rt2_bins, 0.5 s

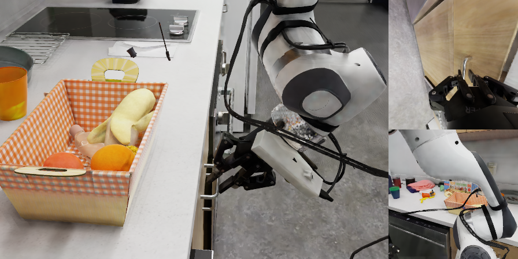R 528 -290 86, 67 11 -73, 70 22 68, 26. Camera 299 403 607, 32 -81 -49, -93 -37 0

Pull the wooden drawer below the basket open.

0 128 128 128 128 129 128 255
